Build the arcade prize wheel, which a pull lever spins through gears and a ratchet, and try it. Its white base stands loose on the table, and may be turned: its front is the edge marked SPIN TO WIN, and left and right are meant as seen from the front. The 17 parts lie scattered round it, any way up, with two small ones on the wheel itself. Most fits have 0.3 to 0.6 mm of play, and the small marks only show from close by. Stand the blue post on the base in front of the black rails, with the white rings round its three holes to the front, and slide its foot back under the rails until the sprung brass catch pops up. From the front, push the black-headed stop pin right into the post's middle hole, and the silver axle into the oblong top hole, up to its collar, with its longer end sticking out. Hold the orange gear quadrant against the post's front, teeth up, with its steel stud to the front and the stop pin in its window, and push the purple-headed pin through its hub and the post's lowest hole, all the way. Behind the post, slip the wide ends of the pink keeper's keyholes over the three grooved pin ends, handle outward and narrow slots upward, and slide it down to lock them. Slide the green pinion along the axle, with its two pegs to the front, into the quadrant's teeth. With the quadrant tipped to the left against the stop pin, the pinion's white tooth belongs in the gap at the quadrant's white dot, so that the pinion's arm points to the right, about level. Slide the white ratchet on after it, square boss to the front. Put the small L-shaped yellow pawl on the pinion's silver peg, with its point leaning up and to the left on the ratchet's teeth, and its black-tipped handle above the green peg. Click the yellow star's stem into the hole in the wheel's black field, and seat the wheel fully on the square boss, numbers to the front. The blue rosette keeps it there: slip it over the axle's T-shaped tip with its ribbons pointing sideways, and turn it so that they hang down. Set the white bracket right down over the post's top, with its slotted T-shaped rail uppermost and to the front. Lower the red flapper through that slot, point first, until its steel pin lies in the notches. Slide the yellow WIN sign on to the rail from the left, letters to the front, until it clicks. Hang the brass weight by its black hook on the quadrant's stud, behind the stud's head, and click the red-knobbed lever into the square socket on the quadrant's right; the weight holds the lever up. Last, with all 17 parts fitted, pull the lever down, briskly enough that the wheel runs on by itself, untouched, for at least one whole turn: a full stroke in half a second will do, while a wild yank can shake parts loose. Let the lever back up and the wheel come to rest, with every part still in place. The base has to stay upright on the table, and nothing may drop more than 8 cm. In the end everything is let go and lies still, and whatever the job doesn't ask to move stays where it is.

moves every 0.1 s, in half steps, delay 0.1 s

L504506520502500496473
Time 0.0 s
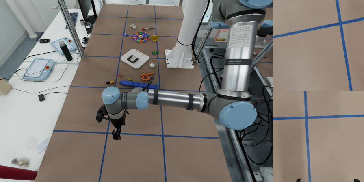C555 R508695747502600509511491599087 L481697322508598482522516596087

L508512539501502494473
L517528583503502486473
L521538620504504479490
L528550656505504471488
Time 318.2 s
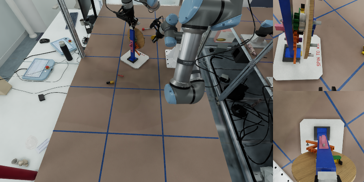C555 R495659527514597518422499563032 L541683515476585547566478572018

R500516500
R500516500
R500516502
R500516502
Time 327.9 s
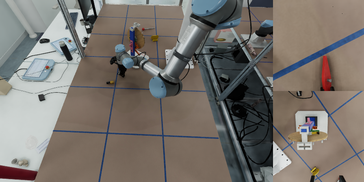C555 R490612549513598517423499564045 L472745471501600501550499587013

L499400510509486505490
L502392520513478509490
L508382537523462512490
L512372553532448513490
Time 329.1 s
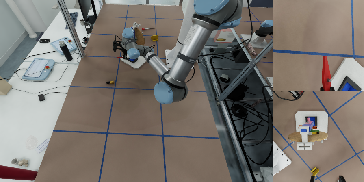C555 R490612549513598517423499564045 L477703490483592534497465594013

L520352576561438484490
L520354576562440481490
L520354576562444475490
L520354576564448473490
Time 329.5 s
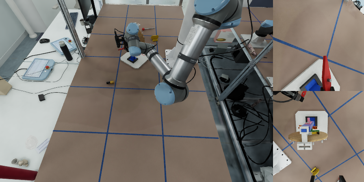C555 R490612549513598517423499564045 L479686500477583551471444578013

L520352576565452469490
L520350578565454465490
L520352578566458461490
L522354580566462457490
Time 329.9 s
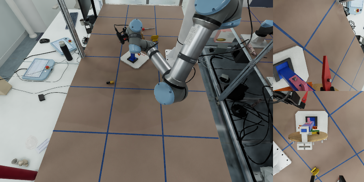C555 R490612549513598517423499564045 L482669509474570566449432553013

L524356580567466453490
L527360582567470449490
L531368583567474445490
L533374585566480441490
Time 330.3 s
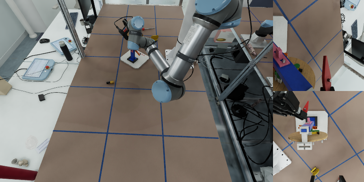C555 R490612549513598517423499564045 L485652519475554580430433524013

L539388588566488435490
L548402592565494431490
L556430591559502429490
L562452588555508428490
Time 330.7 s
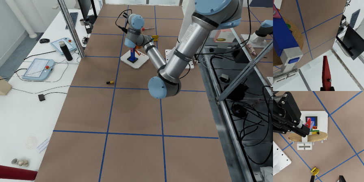C555 R490612549513598517423499564045 L489638530481536591414450502013

L559474578545512435490
L555488569538516442490
L549510547528514457490
L541528528521512468490
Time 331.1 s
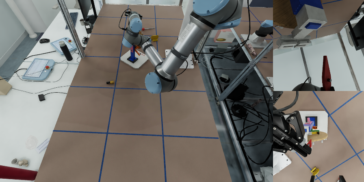C555 R490612549513598517423499564045 L496634540493520598403476498013

L531536511512508481490
L524540501507504489490
L514530499504502496490
L508522495
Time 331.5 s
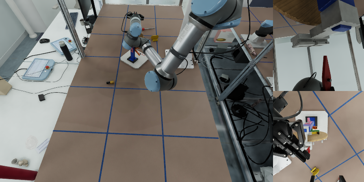C555 R490612549513598517423499564045 L501638543499514599401486501013

L504512496
L502506496
L500502498
hold
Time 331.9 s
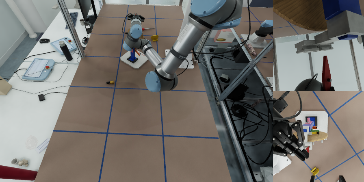C555 R490612549513598517423499564045 L502640542499514599401486501013

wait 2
L500500498500496496490
L500500498501494494490
L500500500501492490490
L500500500501490488490
L500502500501490488490
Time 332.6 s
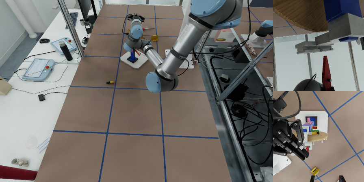C555 R490612549513598517423499564045 L501640542497514599401488499013

L502504500501490488490
L502508500501494492490
L504510500501496494490
L504510498
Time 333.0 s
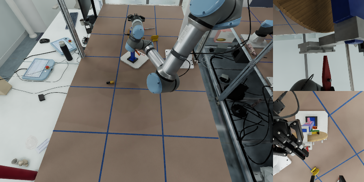C555 R490612549513598517423499564045 L501641542494514599400493495013

L506510497
L506510497
L506512497
L504508498
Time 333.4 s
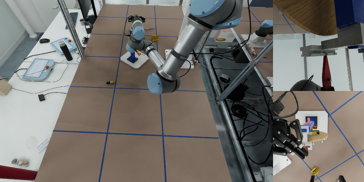C555 R490612549513598517423499564045 L502642542493513599400494494013

L502508500
L502504500
hold
hold
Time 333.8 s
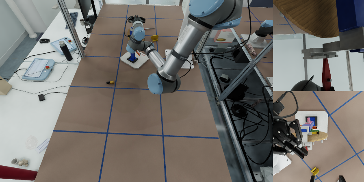C555 R490612549513598517423499564045 L502643541493513599400494494013

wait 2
L500504500
L500508500
L502512498
L502516498
L502512498
L500510498
L502512498
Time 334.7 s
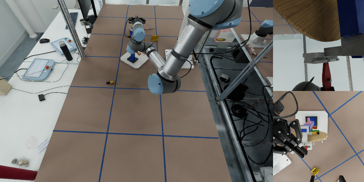C555 R490612549513598517423499564045 L503644541493513599400494494012

L502516498
L504520496
L506522495
L505524493
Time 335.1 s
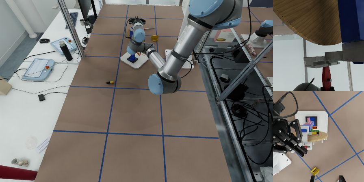C555 R490612549513598517423499564045 L503646541493513599400494494012

L505524493
L504524496
L502524496
L502522498
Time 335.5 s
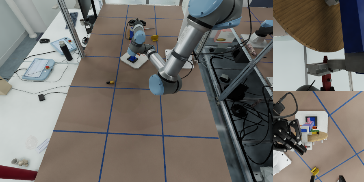C555 R490612549513598517423499564045 L504649540493513599400494494012

L500520498
L500520500
L500520500
L500514500
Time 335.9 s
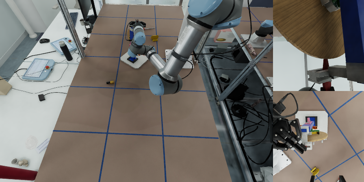C555 R490612549513598517423499564045 L504651540493513599400494494012

L500510500
L500506500
hold
hold
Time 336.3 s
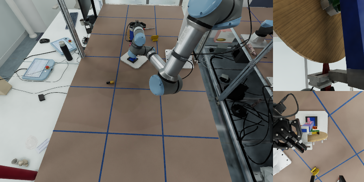C555 R490612549513598517423499564045 L504653540493513599400494494012

hold
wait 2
L500500500500500500514
L500500500500500500514
L500500500500500500514
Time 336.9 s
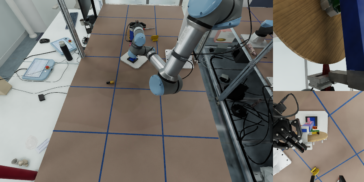C555 R490612549513598517423499564045 L504653540493513599400494494012

L500500500500500500514
L500500500500500500506
hold
L500496484
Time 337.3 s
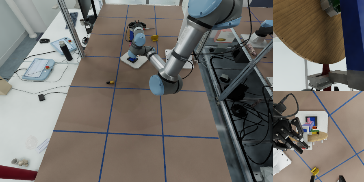C555 R490612549513598517423499564045 L504653540493513599400494494026

L500494466
L503492447
L503488433
L503488437
L502488443
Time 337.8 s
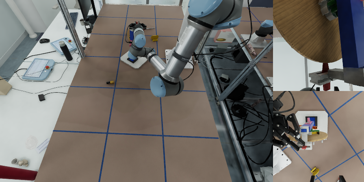C555 R490612549513598517423499564045 L504653535493513599400494494026

L502490462
L501492476
L501494486
L499496492
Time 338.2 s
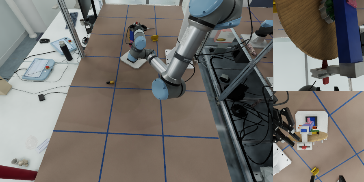C555 R490612549513598517423499564045 L505652530493513599400494494026

L500496496
L500496498
hold
hold
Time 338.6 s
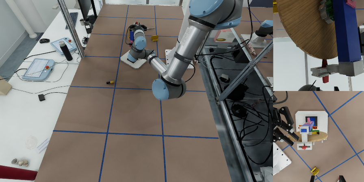C555 R490612549513598517423499564045 L505652529493513599400494494026

hold
hold
hold
R509516509500504500482 L494502481498500502500
R520532518500506500482 L488502461496500504500
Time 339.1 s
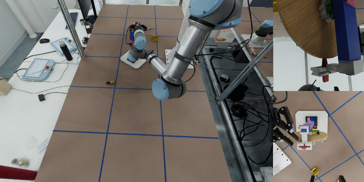C555 R490612549513598517423499564045 L505651529493513599400494494026

R540568538500512502482 L479512432495500509500
R560598554500518502490 L472520408493502513500
R578626570500524502491 L470548403492500517500
R589644581500526502500 L468574403492500519500
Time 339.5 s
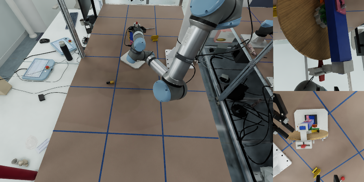C555 R493619552513598517426498567026 L502652522493515599401491494026

R598656588500528502500 L471588417494498519500
R602662592500530502500 L475594430496498517500
R604664594500530502500 L482580448497498512500
R607666595500530502500 L486566461499498510500
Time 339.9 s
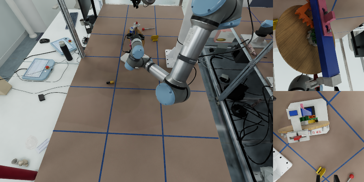C555 R504637562514598515434498575027 L499661512492517598402483494026

R607666595500530500500 L494546477499500506500
R607666595500530500500 L497530486
R607664595500530500500 L499518492
R607664595500530498500 L502510496
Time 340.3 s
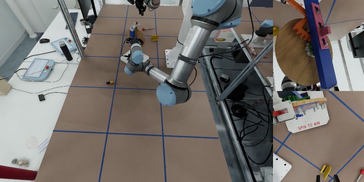C555 R517657574516598513444497583027 L497667508491517598402480494026

R607664595500530498500 L502506498
R607664595500530498500 L502504500
R607664595500530496500
R607664595500530496500
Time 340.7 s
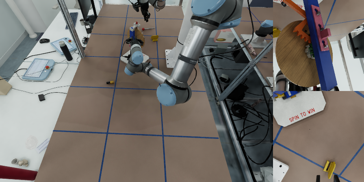C555 R529678585518598511455498589027 L497668508491517598402480494026

R607664595500530496500
R607664595500530496500
R606664593500530496500
R604662594499530494500
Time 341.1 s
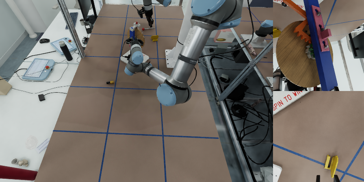C555 R542698596521597509467499594027 L498669508491517598402480494026

R600652588499528494500
R593644585501526494500
R580624574501524494500
R569608563502520496500
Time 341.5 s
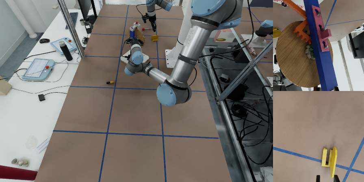C555 R554716606524597506478500598027 L498669508491518598402480494026

R553582549502516496500
R540562536502512498500
R525540524500508498500
R514524515
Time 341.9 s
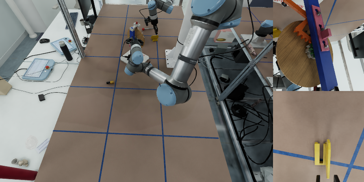C555 R561727613526596505485499599027 L498668508491517598402480494026

R507514509
R505508506
R502504502
hold
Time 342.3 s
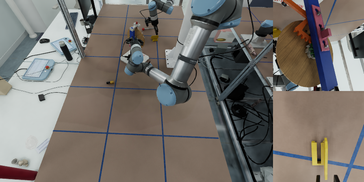C555 R562729614526596504486500599027 L498668508491517598402480494026

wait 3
R504512500
R506526499
R510536501
R510540501
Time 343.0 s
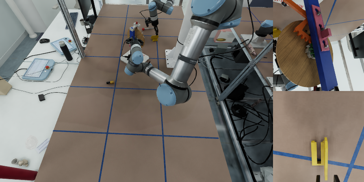C555 R563731614527596504487500599027 L498668508491517598402480494026

R510542503
R510542503
R508538503
R508534503
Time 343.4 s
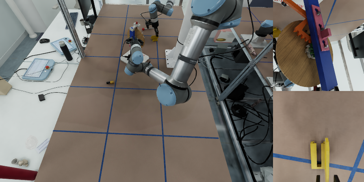C555 R564736614527596504487500599027 L498668508491517598402480494026

R506528501
R506524501
R504518502
R502512502
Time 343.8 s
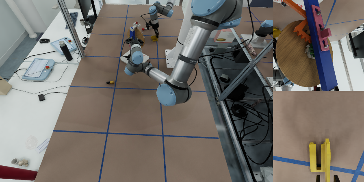C555 R565739614527596504487500599027 L498668508491517598402480494026

R500506502500500500474
R500502502500500500474
R500500500500500500474
hold
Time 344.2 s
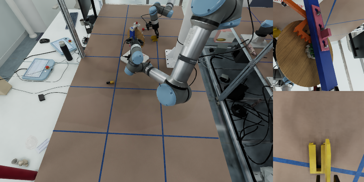C555 R565740615527596504487500599022 L498668508491517598402480494026

R500500500500500500483
R500500500500500500495
R500500500500500500495
R500480500500500500495
R500460500
R500436498
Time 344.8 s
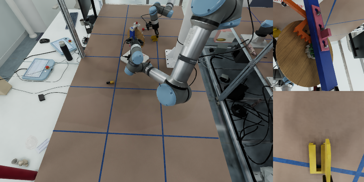C555 R565740615527596504487500599005 L498668508491517598402480494026

R499416494
R500400478502504500495
R502390462
R503370431504510500495
